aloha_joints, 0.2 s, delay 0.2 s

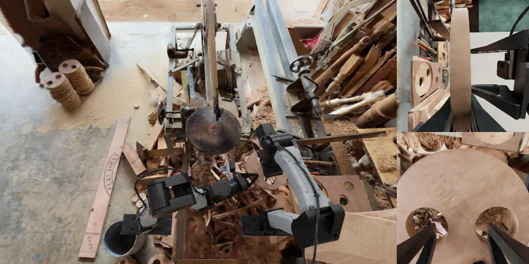R joints 12 75 65 -80 12 92, 206 -249 107, 4 -21 -98, -98 -17 0, 62. L joints -72 111 37 71 -9 -90, 172 -193 88, 45 -89 -5, 2 -5 100, 15. Camera -89 41 923, 49 0 -87, 1 -100 1
[-1.255, 1.933, 0.641, 1.239, -0.150, -1.574, 0.15, 0.202, 1.311, 1.140, -1.402, 0.213, 1.598, 0.63]

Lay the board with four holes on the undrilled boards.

[-1.255, 1.935, 0.639, 1.277, -0.150, -1.575, 0.00, 0.200, 1.320, 1.237, -1.491, 0.204, 1.596, 0.63]
